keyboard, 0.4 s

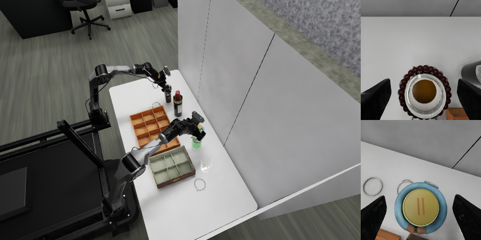R 100 916 548, 48 76 43, 66 1 -75, 82. L -92 970 922, 44 88 17, 38 0 -93, 82. Camera 1133, 0 83 55, 100 0 0

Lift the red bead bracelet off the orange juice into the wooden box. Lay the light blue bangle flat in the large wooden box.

R> d1 r1 k1 x13 L> x13
